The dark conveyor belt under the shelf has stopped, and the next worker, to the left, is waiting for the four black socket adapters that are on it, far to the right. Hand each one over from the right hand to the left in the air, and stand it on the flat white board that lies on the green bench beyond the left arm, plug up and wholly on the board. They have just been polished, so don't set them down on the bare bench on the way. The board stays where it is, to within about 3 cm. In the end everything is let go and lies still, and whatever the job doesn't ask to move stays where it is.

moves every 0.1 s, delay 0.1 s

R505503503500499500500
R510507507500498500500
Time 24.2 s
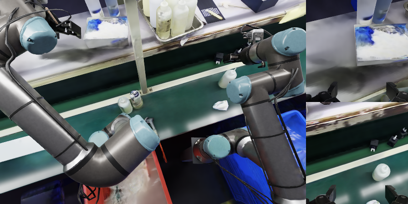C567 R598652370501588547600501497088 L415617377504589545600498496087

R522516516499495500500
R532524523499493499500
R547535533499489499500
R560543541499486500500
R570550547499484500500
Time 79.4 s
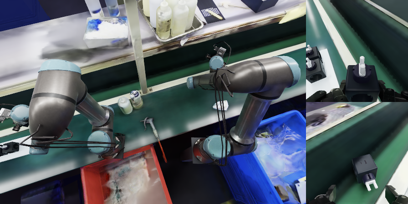C567 R618734440535569564585506447088 L295719316432573506511501599058

L473510495502487506490
L484506497501492504490
L492503498501496502490
L496502499
L498501499
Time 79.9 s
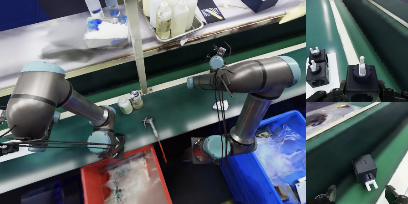C567 R618734440535569564585506447088 L289721314428570500500500600058

hold
hold
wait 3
R503501501501500499500 L501502494499498501490
R506503503501499498500 L502503489499497502490
R513507509501499496500 L503508475499493503490
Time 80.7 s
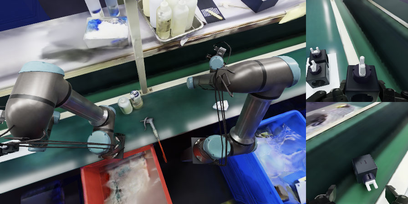C567 R618734440535569564585506447088 L288721314428569499498500600058

R520512514501498494500 L504513462499489505490
R526515522501498494500 L505519451499486506490
R529518527502498493500 L505524443499484508490
R529519529501499495500 L504528442499484508490
R527519530501499496500 L503530444499485508490
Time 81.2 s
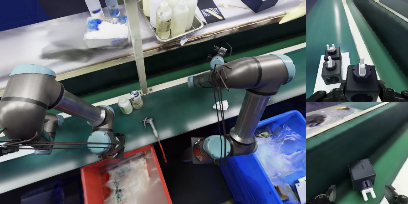C567 R625738445538566565586502449088 L289726301424565489486501599058

R523517528501499497500 L502532451499488507490
R519516527 L501534459499490506490
R516513523 L500534468500493504490
R513512520 L499534476500495503490
R510510516 L499530484500497502490
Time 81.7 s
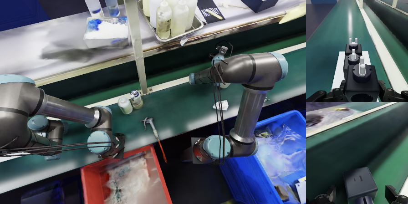C567 R631743453539564566586500449088 L289736288422559480475500597058

R507509512 L499527490
R505506508 L499521494
R503504505 L499516496
R502501503500500500460 L499510498
R501500501500500500460 L499506499
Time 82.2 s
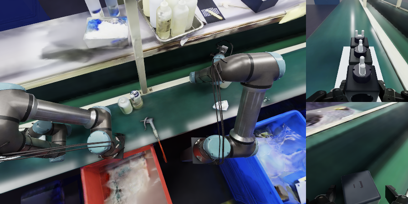C567 R633745456539564566586500449088 L289743285422559478473500596058

R500499501500500500460 L499503500
hold
R500500500500500500460
R500500500500500500460
R500500500500500500460
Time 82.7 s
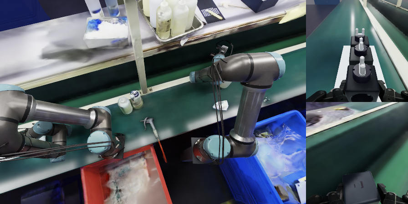C567 R633745456539564566586500449064 L289744285422559479473500596058

R500500500500500500460
R499496499500500500460 L500500500500500500530
R498493497 L501500500500500500530
R494486492 L502494500500500500530
R490480487500501501490 L504488501500500500530
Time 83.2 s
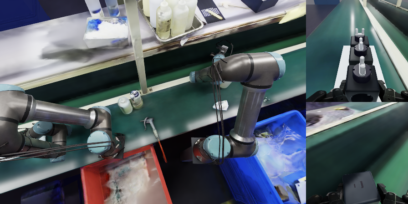C567 R633744456539564566586500449064 L289744285422559479473500596058

R482474478500502504490 L509473503500500499529
R475470471501503506490 L513460504500501499513
R465465462501504510490 L523445511498506495500
R457461456501506513490 L532434517496510493500
R449458450501507517490 L541433526495517489500
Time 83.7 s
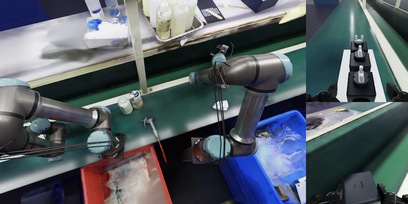C567 R624735447536567565584507446064 L293731287423561481477502597088

R443456445501508519490 L547435532493522486500
R440455442501510522490 L552441536493527485500
R438455440500511523490 L554446538492530484500
R437457438498512524490 L556451540492533484500
R436459436497512525490 L557454541493535485500
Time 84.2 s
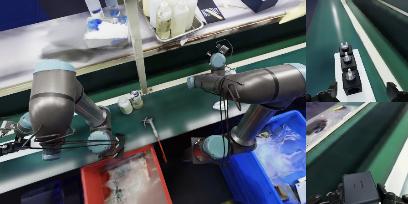C567 R608722432528573563576523439064 L306714297429570494502510599088

R436462434495513526490 L559456542493537486500
R435465432493513527490 L560456542494538486500
R436470430491514528490 L563458543495539487500
R436473428488515529490 L566459543495541487500
R436476426486515530490 L570462543496542487500
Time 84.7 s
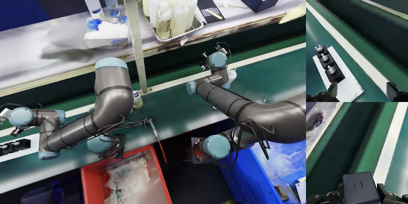C567 R589712412514583555558538428063 L323701309443581515542514590088

R436478425484516530490 L573464543496543487500
R436479424483516530490 L577467542497544487500
R436479424482516529490 L580470541497545486500
R436477425482516529490 L584472538497545486500
R436475426481516528490 L586474535497545486500
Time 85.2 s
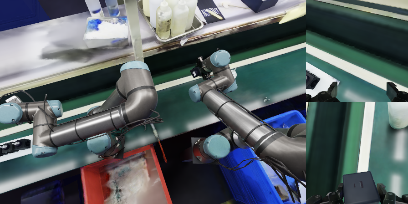C567 R569705390494592539533539414063 L345692322466588532579508561088

R436472427481516528490 L590475532498545486500
R436471428481516527490 L592476529499545486500
R436469428480516527490 L594475525500545486500
R436468428480516527490 L595475523501546487500
R437467428479516527490 L596473520502546487500
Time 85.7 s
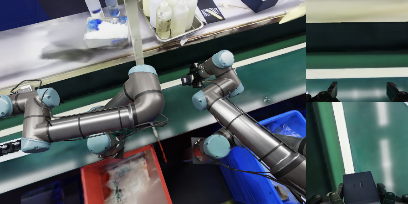C567 R550697369472593523508526404063 L372685331497592540598495519088

R438466428478515526490 L596472518503546487500
R440467428478515526490 L596471516505546487500
R442468429477514525490 L595470514506545487500
R447470435479513523490 L594470512507545487500
R451471440480511521490 L592469511508545487500
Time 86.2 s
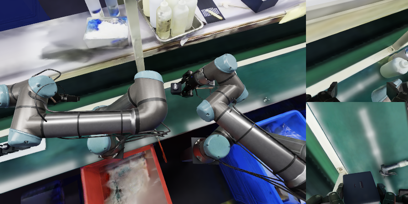C567 R532687348450586509488504401063 L400676336528588538594483471088

R459475449482509518490 L591469509509545487500
R465478456485507516490 L591469508510545487500
R473483466488506512490 L592470506511545487500
R479487473491504510490 L593472504511544487500
R487491482494503506490 L596475502512544487500
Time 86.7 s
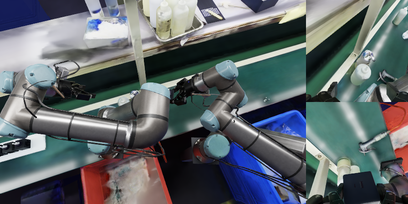C567 R520680334437577501480485403063 L427667340555580526568477430088

R492495489496502504490 L598478500512544488500
R496497494498501502490 L603482498513544488500
R498499497 L607485496513544489500
R499500498 L611490495514543489500
L613493493515543488500
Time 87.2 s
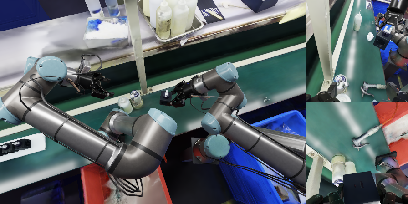C567 R518679332434575499479481404063 L458662340571570507526482405088

L609498492514539488500
L604502491513535488500
L591505491511529490500
L579507491509523491500
L561509492506516494500
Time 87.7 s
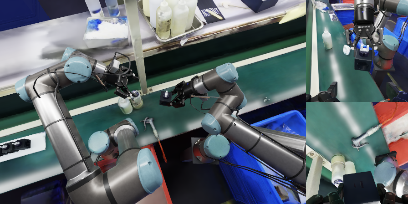C567 R518679332434575499479481404062 L488661339578561488488496401088

L546509493504511495500
L530507495502506497500
L518505497501504498500
L509503498
L504502499
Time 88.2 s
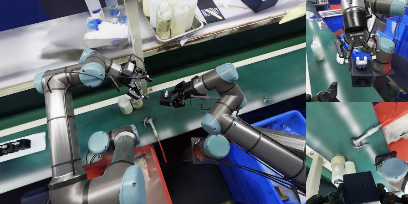C567 R518679332434575499479481404062 L499663337579559483479500402088

L502502499
hold
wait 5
L503503499
L507507497
L518516494499500501500
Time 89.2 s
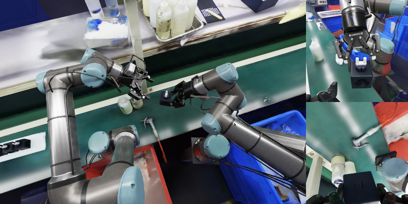C567 R518679332434575499479481404062 L500664337579559483479500402088

L527524491498500501500
L532527490
L534528490
L531524491
L527521492
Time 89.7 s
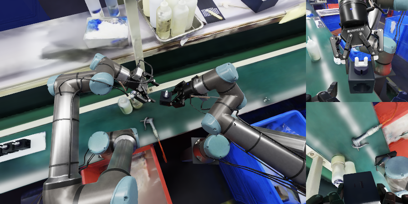C567 R518679332434575499479481404062 L508672335579559482479498402088

L521516494
L516512495
L510507497
L506504498
L503502499500500500460
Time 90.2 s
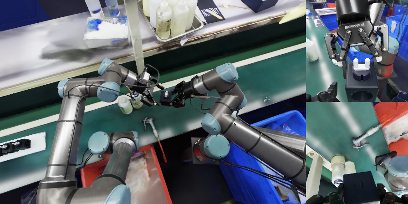C567 R518679332434575499479481404062 L513676333579559481479498402088

L501500500500500500460
L500500500500500500460
hold
L500500500500500500460
L500500500500500500460
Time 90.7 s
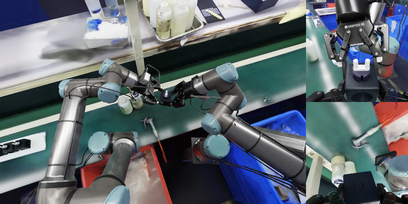C567 R518679332434575499479481404062 L514676333579559481479498402058

L500500500500500500460
L500500500500500500460
R501500500500500500527 L500500500500500500460
R501500500500500500527
R503496500500500500527
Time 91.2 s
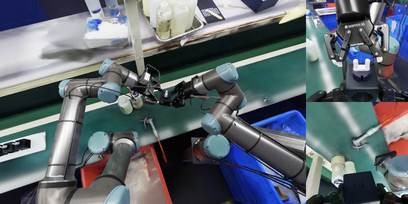C567 R518679332434575499479481404062 L514676333579559481479498402058

R506493500500500500527
R515484500500500500527 L496498501
R522477501500500500511 L492496502500499500490
R535468502 L480494504498496501490
R546461504 L469491506497493502490
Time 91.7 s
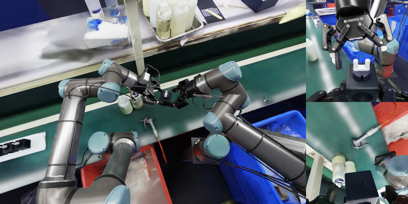C567 R522675332434575499479481404088 L513676333579559482479497402058

R552460505 L451490508495488504490
R555461506 L437489510493484506490
R551466506 L421490511491479507490
R546472506 L408491512489474508490
R536479505 L399493512487470508490
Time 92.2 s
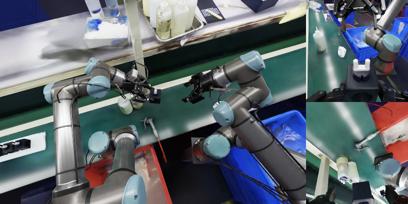C567 R537664334434575499479481404088 L495673337578562490495490401058

R528485504 L394495511486467509490
R518490503 L391498509486465509490
R511494502 L390501508486463509490
R506497501 L390506506486461508490
R503499500 L390511504486459508490
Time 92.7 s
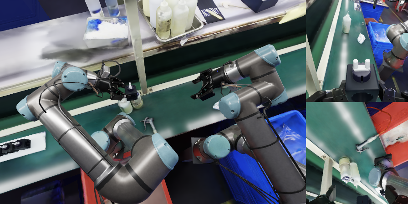C567 R544660335434575500479481404088 L462673341572569507531477408058

L393516501487457509490
L395521499488456509490
L399526496489456509490
L402530494490456509490
L406533491490456509490
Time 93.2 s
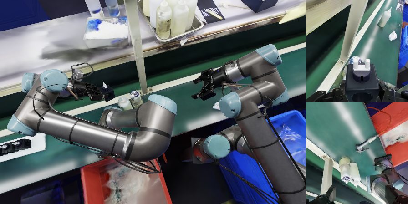C567 R545660335434575499479481404088 L431678341557577528570472434058

L408535489491455510490
L409536488492455510490
L409536486493455510490
L407536486494455510490
L406535485495455510490
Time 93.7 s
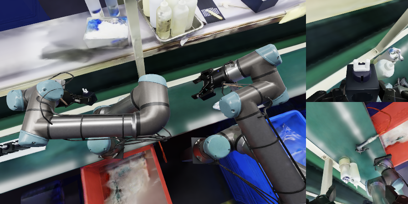C567 R545660335434575499479481404088 L403689338533585542594476476058

L405534484495454510490
L404532484496454510490
L403530483497454510490
L403529483498454510490
L404528483499455510490
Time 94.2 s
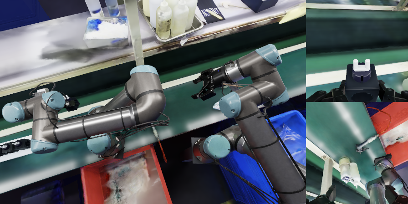C567 R544660335434575499479481404088 L374699333502589546596486523058

L406527483500455510490
L410525483501456511490
L414524484501458511490
L420523485502459511490
L424522485502460511490
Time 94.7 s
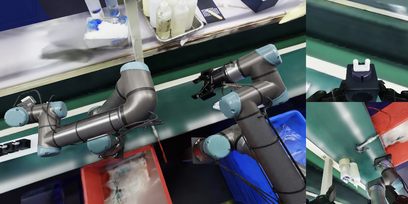C567 R544660335434575499479481404088 L346707328472588540577496564058

L428522485503461511490
L431521485503462512490
L433521485504462512490
L434521485504461513490
L436521485504461514490
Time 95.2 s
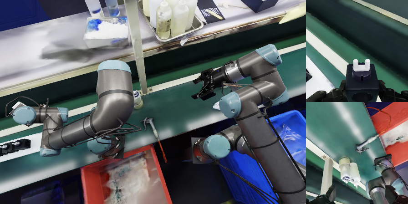C567 R544660335434575499479481404088 L325714323449582526546501589058

L436521485505461514490
L442520487504464514490
L448518488504468513490
L458513491503475511490
L467510493503480509490
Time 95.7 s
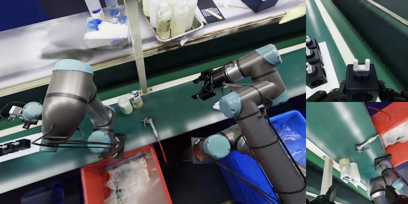C567 R544660335434575499479481404088 L307720319433574506510501599058

L478506496502487507490
L487503497501492504490
L493501499501496503490
L496500499
L498500500
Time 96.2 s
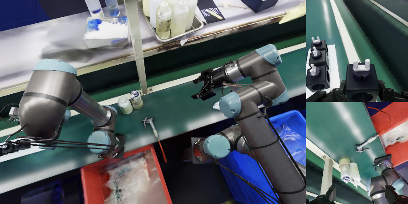C567 R544660335434575499479481404088 L303722318428570500499500600058

L498499500
hold
hold
hold
hold
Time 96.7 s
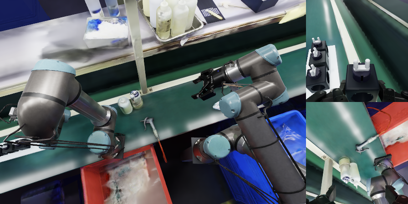C567 R544660335434575499479481404088 L302722318428569500499500600058

hold
L502502494499498500490
L504504488499496501490
L507510473499492503490
L511516459499488505490
L513522449499485507490
L514526442499483508490
L513529445499484508490
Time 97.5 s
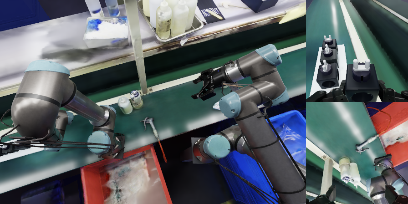C567 R544660335434575499479481404088 L304725308425566491489500599058

L511530449499486508490
L509531457499489506490
L506531464499491505490
L504531472499493504490
L502531478500495503490
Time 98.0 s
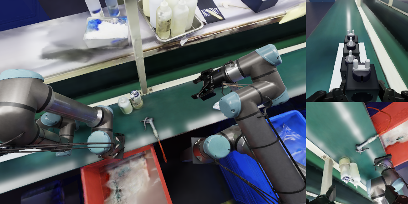C567 R544660335434575499479481404088 L306734294422560481476500597058

L501529485500497502490
L500527489
L500522494
L500518496
L500512498
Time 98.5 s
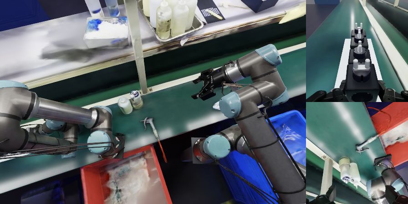C567 R544660335434575499479481404088 L307742290422559479473500596058

L500507499
L500504499
hold
hold
hold
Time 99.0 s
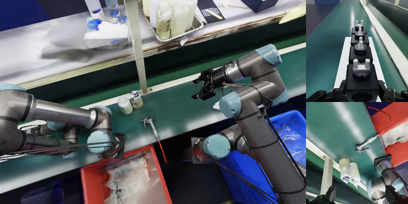C567 R544660335434575499479481404088 L306744290422559479473500596058

hold
hold
L500500500500500500530
L500500500500500500530
L502495501500500500530
L503490501500500500530
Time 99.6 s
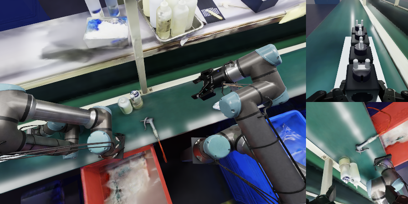C567 R544660335434575499479481404088 L306744290422559479473500596058

L506477502500500500529
L509465503500500500513
L514449504
L517437505
L519431505
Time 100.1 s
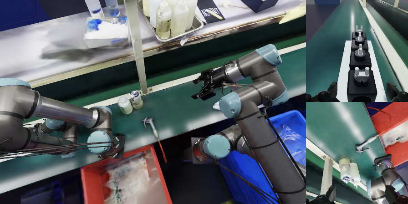C567 R544660335434575499479481404088 L309735290422559479474500596088

L520429505
L518436505
L516444504
L513457504
L510467503
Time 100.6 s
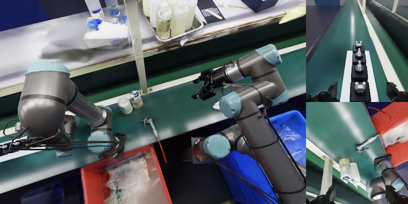C567 R544660335434575499479481404088 L314715292422559479474500596088

L506478502
L504486501
L502492500
L501496500
L500498500
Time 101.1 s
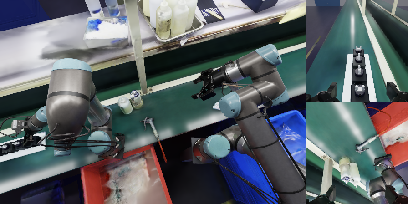C567 R544660335434575499479481404088 L315710292422559479474500596088

hold
hold
hold
hold
hold
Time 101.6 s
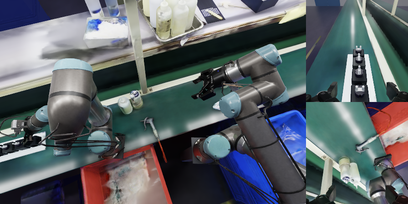C567 R544660335434575499479481404088 L315710292422559479473500596088

hold
hold
hold
hold
hold
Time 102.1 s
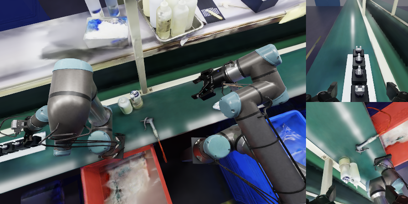C567 R544660335434575499479481404088 L315710292422559479473500596088

hold
hold
hold
hold
hold
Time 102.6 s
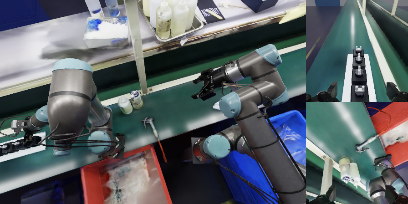C567 R544660335434575499479481404088 L315710292422559479473500596088

done
